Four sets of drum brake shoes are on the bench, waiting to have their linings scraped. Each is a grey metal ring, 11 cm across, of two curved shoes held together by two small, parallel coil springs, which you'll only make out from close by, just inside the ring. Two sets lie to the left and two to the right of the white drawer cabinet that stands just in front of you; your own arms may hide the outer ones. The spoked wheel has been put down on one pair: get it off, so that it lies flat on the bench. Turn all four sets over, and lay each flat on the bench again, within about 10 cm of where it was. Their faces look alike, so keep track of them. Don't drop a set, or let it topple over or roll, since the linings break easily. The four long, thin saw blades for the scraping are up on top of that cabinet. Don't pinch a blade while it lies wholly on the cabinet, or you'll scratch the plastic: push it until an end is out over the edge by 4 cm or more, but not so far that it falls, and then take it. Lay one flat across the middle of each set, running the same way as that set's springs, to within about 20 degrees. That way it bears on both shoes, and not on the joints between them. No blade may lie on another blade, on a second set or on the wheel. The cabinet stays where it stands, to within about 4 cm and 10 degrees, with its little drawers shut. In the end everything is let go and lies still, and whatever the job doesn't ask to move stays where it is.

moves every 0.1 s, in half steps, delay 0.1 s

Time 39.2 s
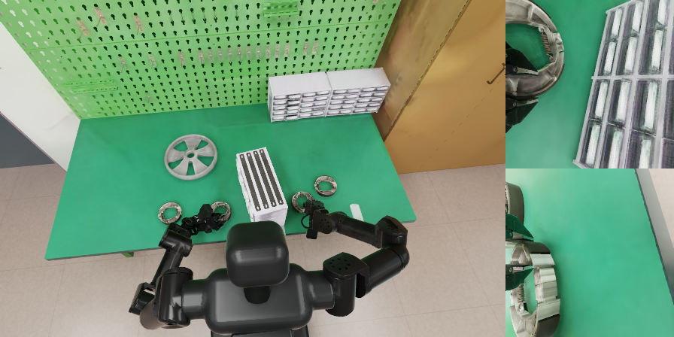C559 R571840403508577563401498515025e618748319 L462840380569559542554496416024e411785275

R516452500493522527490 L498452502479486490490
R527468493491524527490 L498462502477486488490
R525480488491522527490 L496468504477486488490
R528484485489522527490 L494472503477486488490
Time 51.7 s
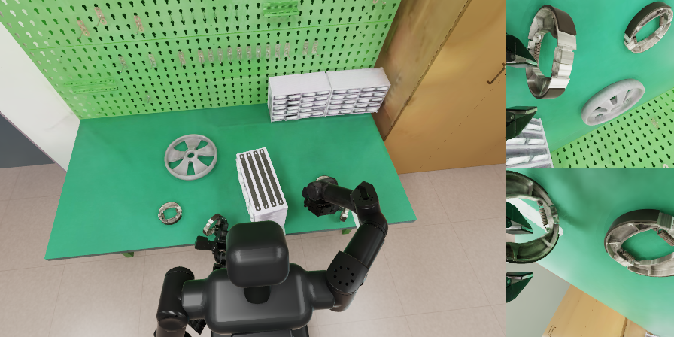C559 R609822395577554535526424560045e598737344 L458823371474544586540424551045e434790250

R536500506 L483504526
R520502502500500498460 L492502515502500502460
R510500499500502498460 L495500506500500502460
R504500500500502500467 L500500502500500500466
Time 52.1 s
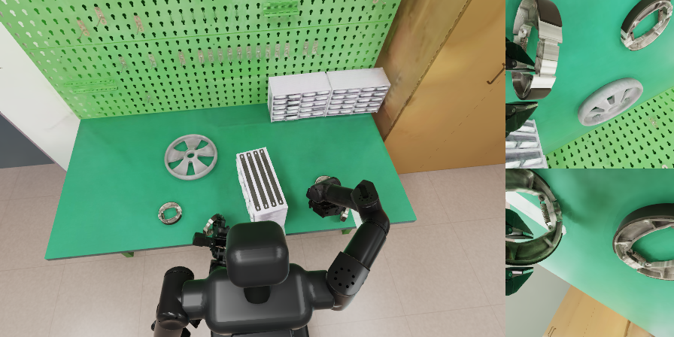C559 R613823395577553535525424560026e599734344 L456823375474543587541424550024e431791255

R502500500500500500475 L500502500500500498476
R502500500500500500475 L500502500500500500476
R502500500500500500475 L500502498498500500476
R500474500501496510490 L500478500493498491490
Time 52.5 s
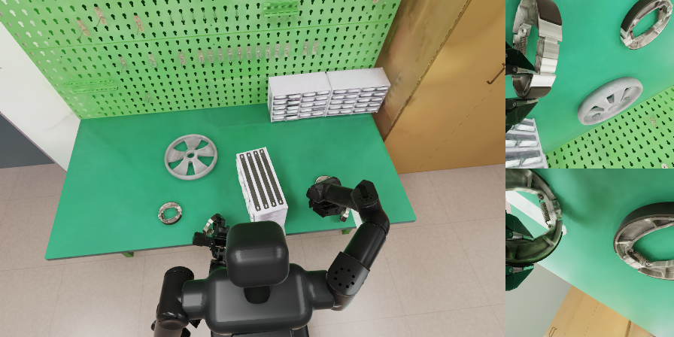C559 R613823395577553535525424560026e600733343 L456823375474543587541424550024e431791255

R498450500500492520490 L500454500490498483490
R483454508503490528490 L501454514490496477490
R463478512505488535490 L499472526489496473490
R453498509502486536490e539464472 L499488534487496471490e492506539
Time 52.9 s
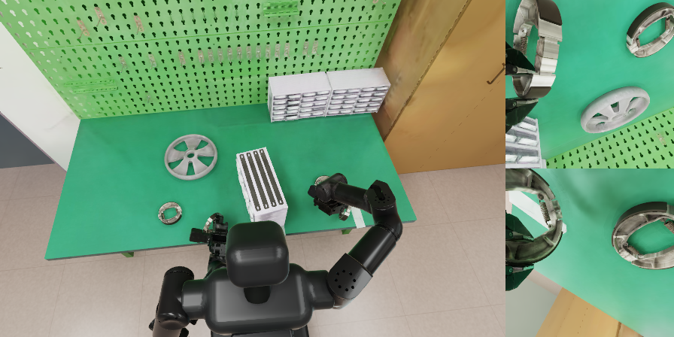C559 R611818395565565539533429562026e608727339 L456819375479555581529425559024e429791257

R451502509502486536490e535470471 L496494536487494471490e493506546
R453504509503486534490 L496496538487494471490
R455506506503486534490 L498496538487494471490
R453508505503486534490 L496498538487494471490
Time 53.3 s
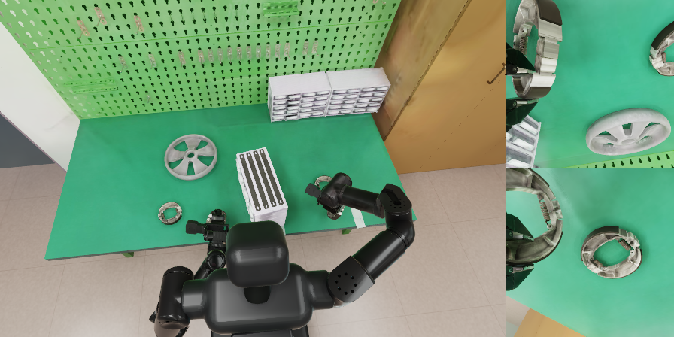C559 R600820397541579545545439566026e615722332 L457821381491569572510429569024e429792264

R453508503500488536490 L496502538487494471490
R455510506500488536490 L494502536485494472490
R457510506503488534490 L496504536485494472490e491498551
R457512504503488534490 L496504538487492471490e487496553
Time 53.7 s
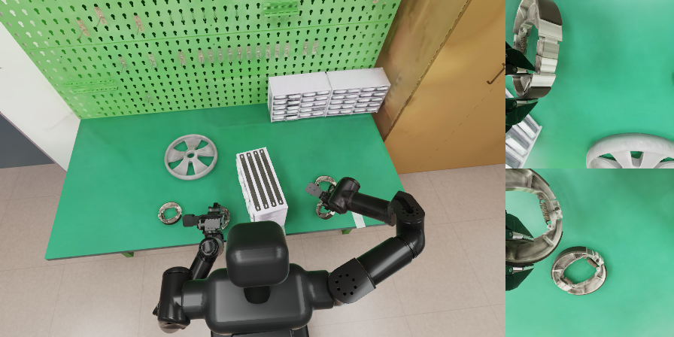C559 R590823398514586548552452570026e621721325 L457824386505578562492438578024e430793272

R456516502501488534490 L494506538487494473490
R458518502501488534490 L496508536485494472490
R461518504501488534490 L496508536485494470490
R464522502501488534490 L496508536485494470490e489490549
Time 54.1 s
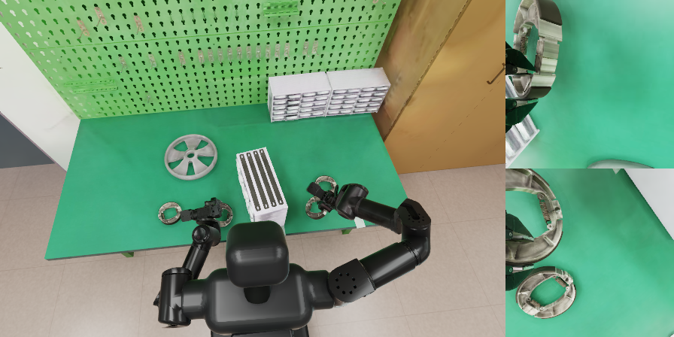C559 R579826399486586549556466576026e625723320 L458827392521583552477452585024e429792281

R464524502501488534490 L494512536485494472490e483486551
R464524500499488534490 L492512537485494474490
R464524502499488534490 L494512536483494472490
R459526504501488534490e487542509 L496512536483494470490
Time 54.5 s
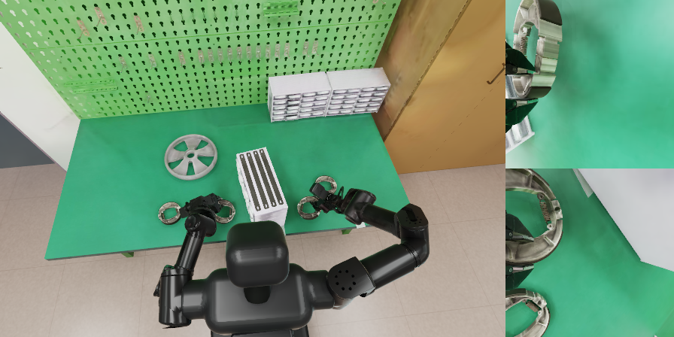C559 R570829400459579547555481581026e625727319 L458831398537583542466471589024e428790291

R459526504501488534490e483550512 L496512536485492470490e485480551
R476518502500494520490 L496504524492494483490e475482532
R482518500498494516490 L492508519493498489490
R473512505502492522490 L502512518492498483490
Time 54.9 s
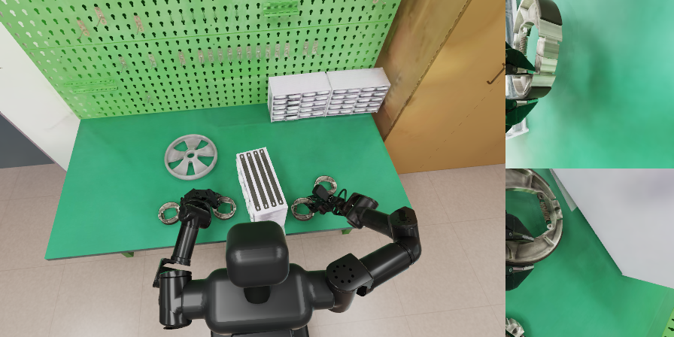C559 R562834400439568542551492586026e621736321 L458834403551579534459487590024e427787299

R473518505502494520490 L498514520490496483490
R486522501499496512490 L499510514495498487490e488486523
R496518502499496508490 L499510508499498494490e483488512
R500514504501498506490 L496514504498500498490
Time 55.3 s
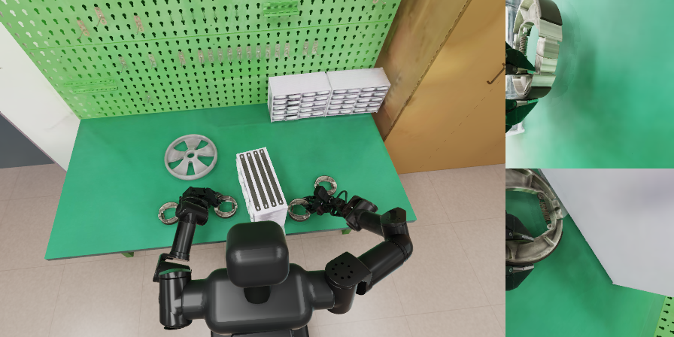C559 R559837401431561540548497588026e618741324 L458837405558575532456496590024e426785303

R498514504501500506490 L502512502498500496490
R496514504499498506490 L500510504498500496490
R498514504499498506490 L502508504498500496490
R497508506 L499504506
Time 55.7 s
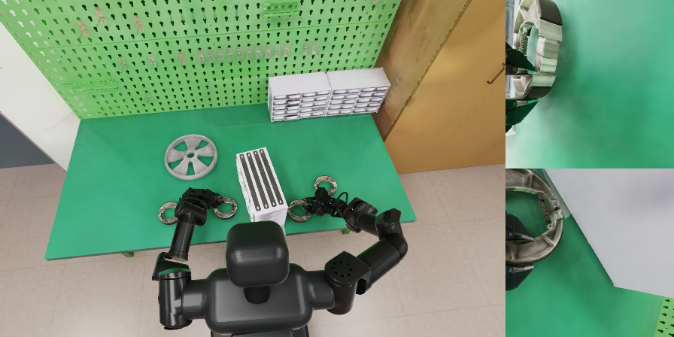C559 R559840401428558538547499588026e616745325 L458840405559575530456499590024e425784304

R498504502 L502500504
R498498504 L502496504
R497496506 L502494504
R497494506 L502494504
